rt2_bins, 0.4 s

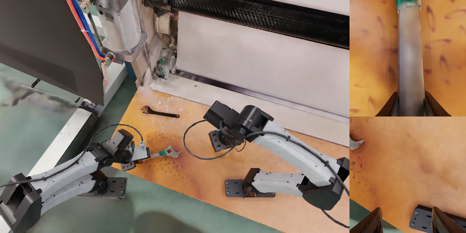R 128 -161 215, 16 9 -98, 32 -95 -3, 47. L 118 159 27, 16 -44 -88, -97 -25 -5, 24. Camera -141 -4 926, 46 1 -89, 1 -100 0

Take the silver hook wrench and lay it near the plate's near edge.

0 128 128 128 128 128 128 133 128 129 127 128 130 128 255
